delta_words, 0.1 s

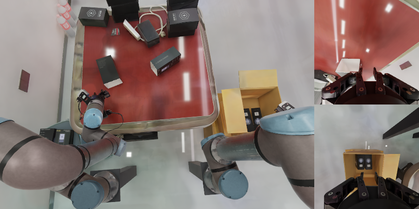R 619 951 180, -1 97 22, -100 0 -4, 40. L -383 921 339, -25 71 66, -93 3 -38, 40. Camera 1008, -4 96 28, 100 4 0

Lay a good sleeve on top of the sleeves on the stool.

R right 0 tipaway 0 close 1 L right 38 up 6 away 28 tipaway 0 open 1
